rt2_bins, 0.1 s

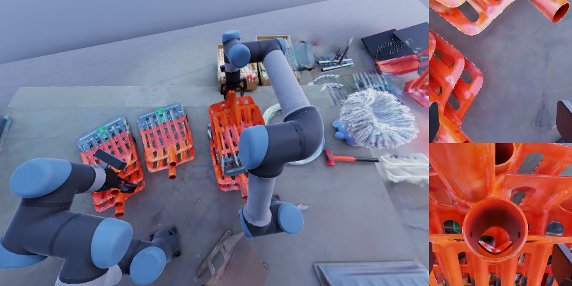R 652 -267 205, -43 -3 -90, -4 -100 5, 85. L 330 300 326, 2 0 -100, -68 -73 -2, 85. Camera 209 -26 897, 29 -8 -95, -27 -96 0

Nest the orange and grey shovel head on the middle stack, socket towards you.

0 128 128 128 128 128 128 0 128 128 128 128 128 128 0
